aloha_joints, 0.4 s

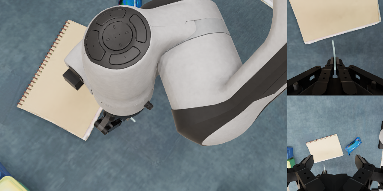R joints 1 -41 0 -153 0 113 46, 336 -246 322, 3 1 -100, -100 0 -3, 85. L joints -43 14 9 -140 -6 154 15, 405 -21 69, 0 -2 -100, -100 -3 0, 4. Camera 518 125 790, -21 -19 -96, -68 74 0
[-0.759, 0.237, 0.152, -2.451, -0.107, 2.696, 0.253, 0.05, 0.015, -0.719, -0.008, -2.664, 0.006, 1.971, 0.798, 1.00]

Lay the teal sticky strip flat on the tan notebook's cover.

[-0.766, 0.349, 0.103, -2.243, -0.063, 2.585, 0.378, 0.00, 0.015, -0.719, -0.008, -2.664, 0.006, 1.971, 0.798, 1.00]
